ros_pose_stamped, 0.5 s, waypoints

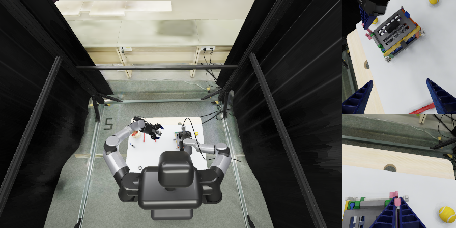R 454 -148 142, 75 2 -67, 13 -98 12, 7. L 406 68 208, -6 -70 -71, -87 39 -31, 85. Camera 40 -1 1440, 42 -1 -91, -2 -100 1
right_pose: {position: {x: 0.4536, y: -0.1478, z: 0.1416}, orientation: {x: 0.909, y: 0.084, z: 0.408, w: 0.028}}
right_gripper: {position: 0.0074}
left_pose: {position: {x: 0.4063, y: 0.0680, z: 0.2084}, orientation: {x: 0.454, y: -0.805, z: 0.313, w: 0.217}}
left_gripper: {position: 0.0845}

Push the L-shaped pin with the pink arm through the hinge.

right_pose: {position: {x: 0.4499, y: -0.1324, z: 0.1410}, orientation: {x: 0.909, y: 0.086, z: 0.407, w: 0.024}}
right_gripper: {position: 0.0000}
left_pose: {position: {x: 0.4063, y: 0.0680, z: 0.2084}, orientation: {x: 0.454, y: -0.806, z: 0.313, w: 0.216}}
